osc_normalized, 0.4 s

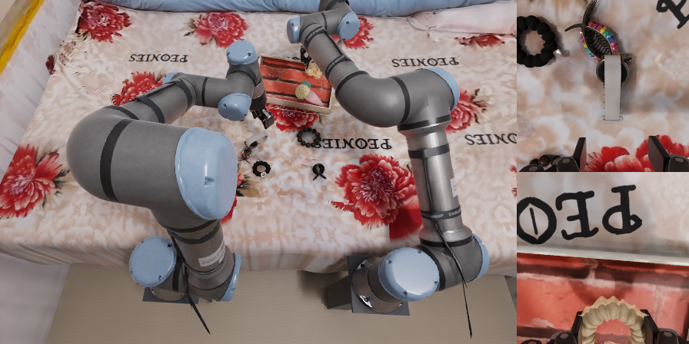R 823 -137 49, -8 5 -100, -10 -99 -4, 53. L 501 65 111, 8 -17 -98, 76 65 -6, 58. Camera -124 43 932, 46 2 -89, 5 -100 0

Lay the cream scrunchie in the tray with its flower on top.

[-0.007, 0.000, -0.030, 0.003, -0.001, -0.005, 0.14, -0.002, -0.004, 0.004, -0.004, -0.009, -0.009, -0.32]
